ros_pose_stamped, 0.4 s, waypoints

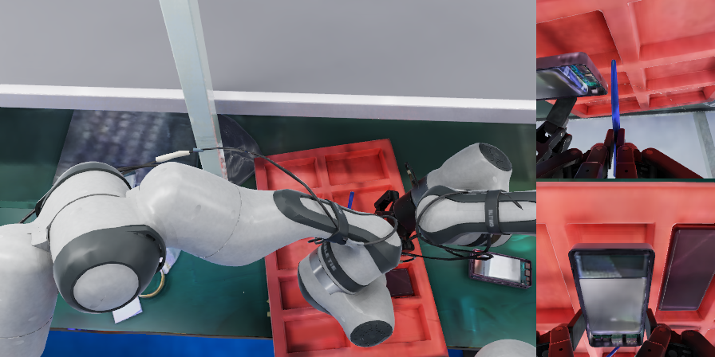R 400 -233 72, -10 45 -89, -99 -17 3, 65. L 427 -170 125, 84 1 -55, 3 100 6, 8. Camera -27 -21 1130, 47 3 -88, 5 -100 -1
right_pose: {position: {x: 0.3995, y: -0.2333, z: 0.0721}, orientation: {x: -0.740, y: 0.630, z: 0.189, w: 0.141}}
right_gripper: {position: 0.0646}
left_pose: {position: {x: 0.4272, y: -0.1700, z: 0.1250}, orientation: {x: 0.028, y: 0.879, z: 0.018, w: 0.475}}
left_gripper: {position: 0.0078}

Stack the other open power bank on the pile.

right_pose: {position: {x: 0.3987, y: -0.2353, z: 0.0736}, orientation: {x: -0.741, y: 0.630, z: 0.190, w: 0.137}}
right_gripper: {position: 0.0445}
left_pose: {position: {x: 0.4295, y: -0.1756, z: 0.1346}, orientation: {x: 0.026, y: 0.876, z: 0.011, w: 0.481}}
left_gripper: {position: 0.0000}
